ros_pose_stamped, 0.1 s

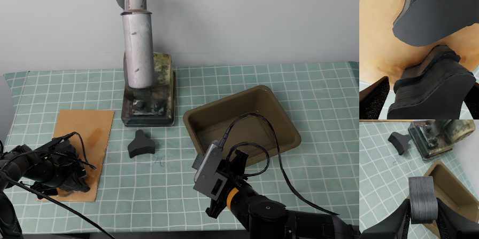R 176 -54 235, 61 29 -74, 76 -46 46, 32. L 208 350 37, 3 -12 -99, 45 -89 12, 93. Camera -7 6 853, 45 2 -89, -2 -100 -3
right_pose: {position: {x: 0.1756, y: -0.0538, z: 0.2351}, orientation: {x: 0.775, y: 0.518, z: 0.358, w: 0.055}}
right_gripper: {position: 0.0317}
left_pose: {position: {x: 0.2081, y: 0.3498, z: 0.0369}, orientation: {x: 0.971, y: 0.231, z: 0.003, w: 0.062}}
left_gripper: {position: 0.0933}

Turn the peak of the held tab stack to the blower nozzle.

right_pose: {position: {x: 0.1756, y: -0.0537, z: 0.2351}, orientation: {x: 0.775, y: 0.518, z: 0.358, w: 0.054}}
right_gripper: {position: 0.0282}
left_pose: {position: {x: 0.2101, y: 0.3507, z: 0.0737}, orientation: {x: 0.971, y: 0.230, z: 0.007, w: 0.062}}
left_gripper: {position: 0.0938}
